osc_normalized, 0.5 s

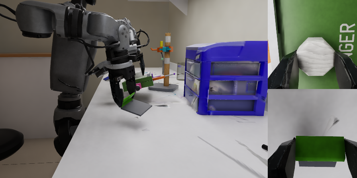R 138 -275 68, 15 12 -98, 66 73 19, 54. L 214 -5 98, 13 -42 -90, -95 20 -23, 38. Camera 85 -795 208, 14 97 -21, 99 -14 0

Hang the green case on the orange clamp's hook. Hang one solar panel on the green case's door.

[0.221, 0.232, 0.130, 0.464, 0.092, -0.287, 0.68, 0.067, 0.091, 0.080, -0.281, -0.469, -0.156, 1.00]
